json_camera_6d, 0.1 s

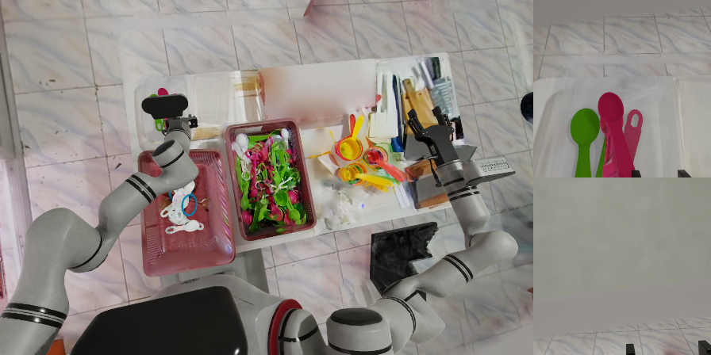R 395 -158 660, -20 -92 32, 97 -15 17, 63. L -255 -179 804, -23 -45 87, 97 -13 19, 38. Camera 866, 17 -7 -98
{"right": {"position": [0.395, -0.158, 0.660], "rotation": [0.109, -0.350, -0.930, 0.974, -0.151, 0.171], "gripper": 0.063}, "left": {"position": [-0.255, -0.179, 0.804], "rotation": [-0.026, -0.886, -0.463, 0.974, -0.128, 0.189], "gripper": 0.038}}

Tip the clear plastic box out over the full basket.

{"right": {"position": [0.395, -0.158, 0.660], "rotation": [0.109, -0.349, -0.931, 0.974, -0.151, 0.171], "gripper": 0.063}, "left": {"position": [-0.251, -0.182, 0.813], "rotation": [-0.025, -0.886, -0.463, 0.975, -0.123, 0.184], "gripper": 0.033}}
